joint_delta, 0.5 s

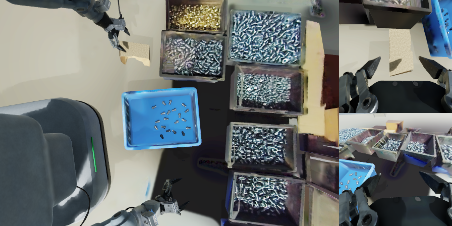R joints -91 69 24 115 20 -27 8, 423 -222 238, 81 9 -58, 12 -99 2, 101. L joints 115 -23 -42 -80 -54 12 35, 267 520 155, 43 -32 -85, -30 -93 20, 100. Camera 400 56 1058, 2 8 -100, 98 -18 0

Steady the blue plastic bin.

L310486664546525572492501
